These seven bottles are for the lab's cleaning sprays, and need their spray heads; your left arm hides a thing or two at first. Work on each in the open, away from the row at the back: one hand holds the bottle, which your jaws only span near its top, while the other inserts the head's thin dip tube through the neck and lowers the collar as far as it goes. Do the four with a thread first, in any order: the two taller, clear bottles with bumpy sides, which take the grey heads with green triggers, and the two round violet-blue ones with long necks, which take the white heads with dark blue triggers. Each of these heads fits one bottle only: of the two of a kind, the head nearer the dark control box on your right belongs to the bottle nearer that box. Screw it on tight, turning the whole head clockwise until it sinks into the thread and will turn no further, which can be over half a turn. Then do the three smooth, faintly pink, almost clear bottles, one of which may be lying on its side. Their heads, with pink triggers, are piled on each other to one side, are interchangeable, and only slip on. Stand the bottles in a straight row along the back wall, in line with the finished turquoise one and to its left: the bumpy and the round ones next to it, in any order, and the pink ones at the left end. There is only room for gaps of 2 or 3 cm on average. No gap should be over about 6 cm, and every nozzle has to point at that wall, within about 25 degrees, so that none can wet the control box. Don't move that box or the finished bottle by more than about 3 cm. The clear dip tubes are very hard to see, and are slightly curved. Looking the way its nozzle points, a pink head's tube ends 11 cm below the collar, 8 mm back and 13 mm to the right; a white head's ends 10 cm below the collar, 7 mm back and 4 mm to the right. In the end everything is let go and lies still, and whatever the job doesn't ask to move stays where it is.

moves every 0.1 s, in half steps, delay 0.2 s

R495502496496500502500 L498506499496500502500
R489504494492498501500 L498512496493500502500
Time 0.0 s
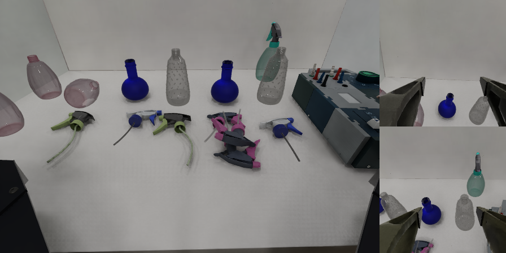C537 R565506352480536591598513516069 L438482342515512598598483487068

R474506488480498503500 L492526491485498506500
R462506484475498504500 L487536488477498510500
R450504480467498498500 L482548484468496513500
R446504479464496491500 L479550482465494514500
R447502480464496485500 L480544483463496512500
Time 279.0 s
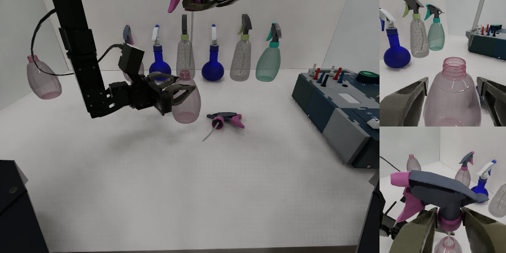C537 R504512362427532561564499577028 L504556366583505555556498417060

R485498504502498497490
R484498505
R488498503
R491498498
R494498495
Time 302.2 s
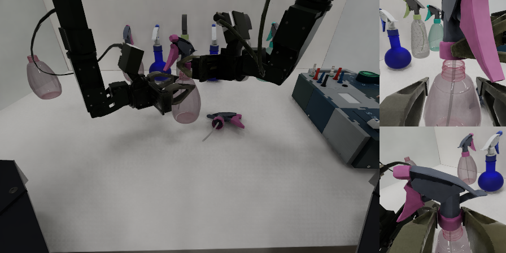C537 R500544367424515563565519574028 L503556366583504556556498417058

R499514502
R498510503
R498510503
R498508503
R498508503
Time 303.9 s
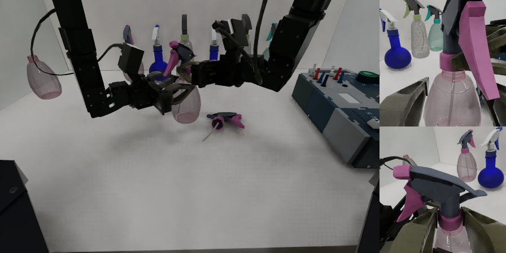C537 R500546367424515563565520573028 L503556366583504556556498417058

R490510487502494497490
R490508487502496497490
R491510488507494490490
R493508490516494485490
R494508491522494481490
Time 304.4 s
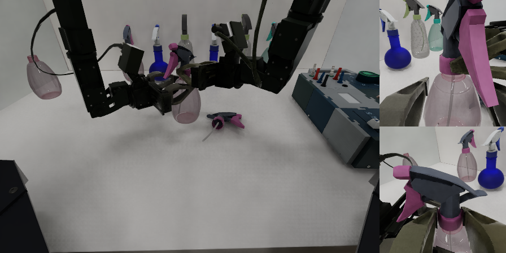C537 R500547367424515563565512575028 L503556366583504556556499417058

R493508492523494480490
R498506496515496486490
R500510497508498489490
R500510497503498492490
R500510497
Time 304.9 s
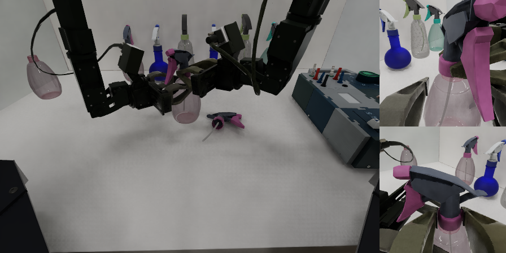C537 R500547367424514564564496577028 L503556366583504556556499417058

R501510496
R499510494
R498510496
R498510496
R498510493
R496508495
R498510493
R498510493
R498512493
R498510493
R498510493
R498510493
R498512493
R498510493
R498510493
R498508493497498498490
R498502493496498499490
R498496493490500503490
R501488496488502506490
R499478494484502511490
R502470494482504514490
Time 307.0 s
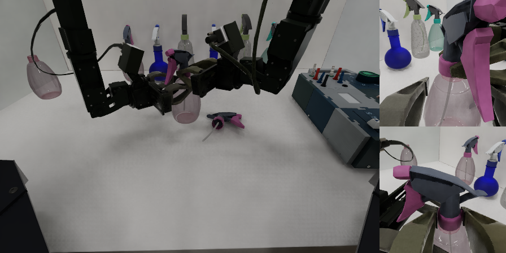C537 R500547367424516563564500577028 L503556366583504556556498417058

R504472495481504516490
R504480495481502516490
R504492495483502512490
R505494496488502509490
R505496496494502505490
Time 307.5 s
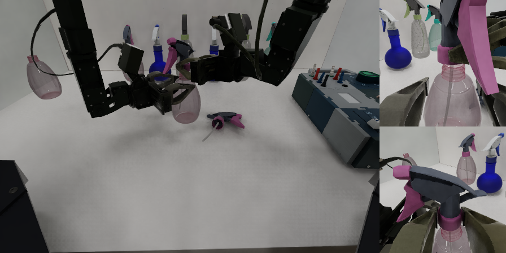C537 R500544368424516563565516574028 L503556367583504556556498417058

R504494495
R504496495
R504494495
R505496496
R504494495
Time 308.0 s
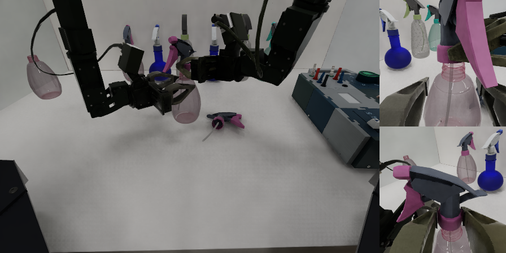C537 R500544368424516563565519573028 L503556366583504556556498417058

R502496497
hold
hold
hold
hold
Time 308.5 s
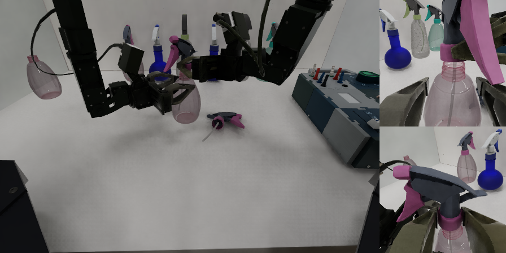C537 R500543367424516563565519573028 L503556366583504556556498417058

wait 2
R500504500
R500508500
R502516501
R502522501
R503524500
R502518501
R500514500
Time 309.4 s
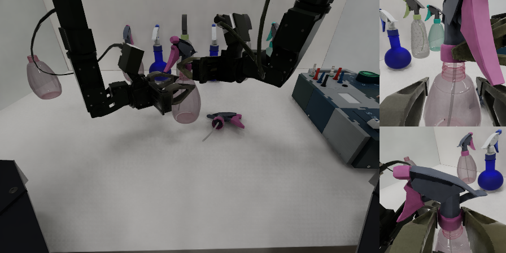C537 R501544367424515564565520573028 L503556366583504556556498417058

R497512500
R499512502
R499510502
R499506502
R499504502
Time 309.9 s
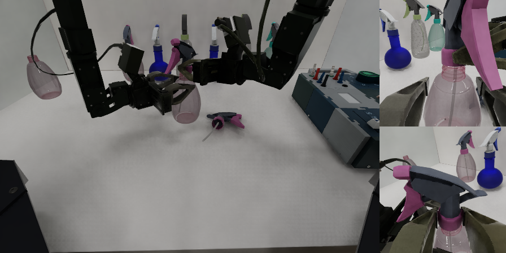C537 R501546367424516564565520573028 L503556366583504556556498417058

R497502500
hold
R492500491500496500490
R487498488
R488500486500496500490
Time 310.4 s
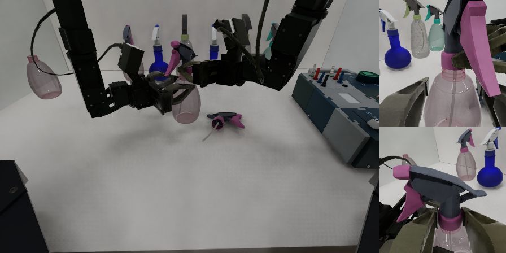C537 R501546367424516563565520573028 L503556366583504556556498417058

R486500485
R488502483500494500490
R488504483500494500490
R488508483501494498490
R488510486501494498490
R489512484502494497490
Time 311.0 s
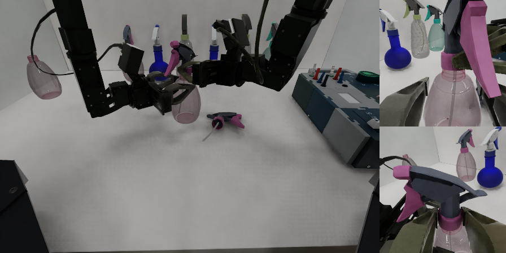C537 R501546367424515564565519573028 L504556366583504556556499417058

R488510486502494497490
R491512486508494489490
R492510487516492482490
R494512491520492480490
R494512491523494480490
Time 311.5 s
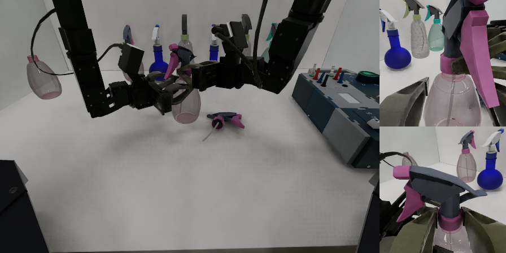C537 R500547367424515563565510575028 L504556366583504556556499417058

R496510495515496486490
R500508497509498492490
R500508497502498494490
R501508496
R499508494
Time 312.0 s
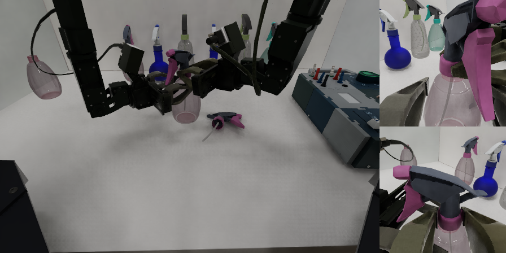C537 R500547367424514563564495577028 L504556366583504556556499417058

R498508493
R498508493
R498508493
R498508493
R498508493
R499508492
R498508493
R498508493
R498508493
R498508493
R499508492
R498506493
R498508493
R498508493
R499508492
R496508492
R498506493500498497515
R498506493500498497515
R498510493498500496513
R491510486
R491510486498496496500
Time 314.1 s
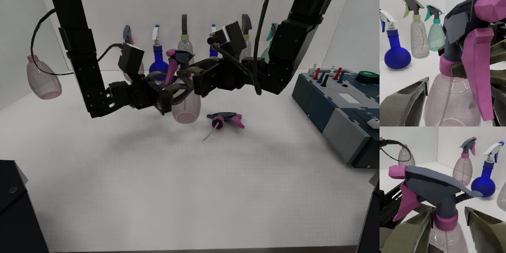C537 R501547368425514565565495576040 L504556366583504556556499417058

R489510484498494496500
R489510484498496496500
R491510486498496496500
R491510486498496496500
R491508486496496495500
R491506486493496492500
R491506486487496488500
R491502486481498486500
R491500486478498483500
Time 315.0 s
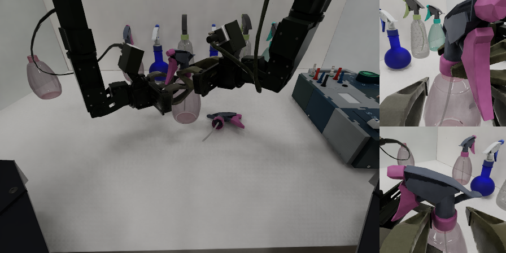C537 R501547368425518564564495576041 L503556366583504556556499417058

R492494487479498484500
R494490488483498490500
R495486494489500494500
R494488495
R491486496
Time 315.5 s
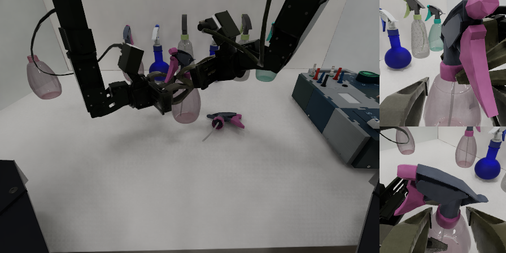C537 R501549367429536560564499577042 L503556367583504556556498417058

R491486498
R493486500
R493484500
R493488500
R496492499
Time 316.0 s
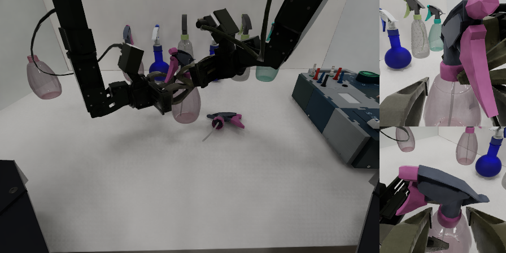C537 R501548367429536560564499577042 L503556367583504556556498417058

hold
hold
hold
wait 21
R500502500500500500460
R500502500500500500460
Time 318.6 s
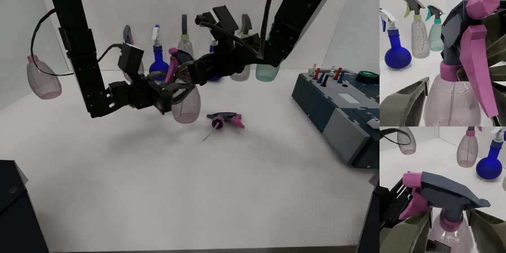C537 R500547367428536560564500577035 L503556367583504556556498417058

R498500499500500500472
R498502499500500500473
R498502499500500500472
R498502496
hold
R499504494
R498502496
hold
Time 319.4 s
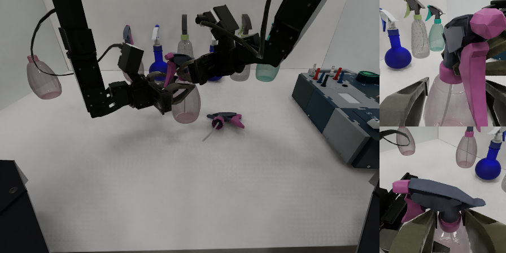C537 R500547367429535560564500576029 L503556367583504556556498417058

hold
hold
R500502497
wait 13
R498504499
R497506498
R498510496
R496512495
R500512500
R503510502
R504512501
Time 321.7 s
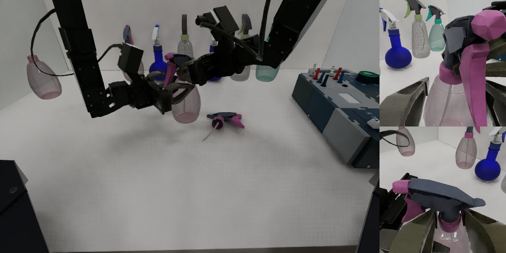C537 R500547367428534561564499576029 L503556367583504556556497417058

R504510501
R500508500
R500508500
R503510500
R501510498
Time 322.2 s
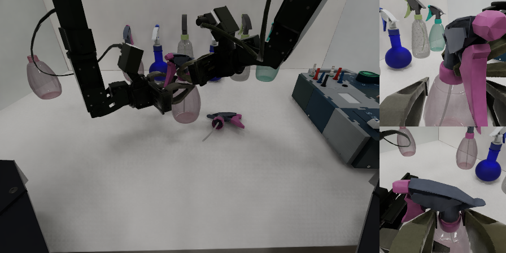C537 R500547367428534560564499577029 L503556367583504556556497417058

R500508500
R501510498
R500508500
R500508500
R500508500
R501508498
R501508498
R501508498
R501508498
R501506498
R500508500
R503508500
R501508498
R500506500
R500506500
R500506500
R500508500
R500508500
R500506500
R503508500
R500506500
R501506498497500500515
R501506498498500499515
R500508500498500499512
hold
R504498505
R504496505
R504496505
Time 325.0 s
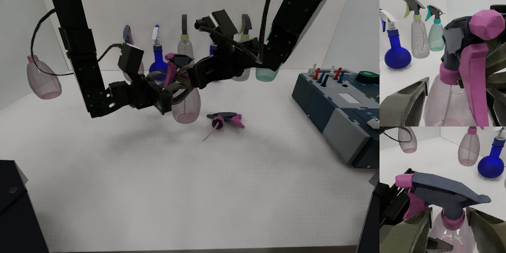C537 R500549366428536559563500577041 L503556366583504556556498417058

R508490499
R516484495
R529468482
R538456473501500498500
R536456472506498489500
R532460474507496480500
R520470483512492471500
R512480491514490465500
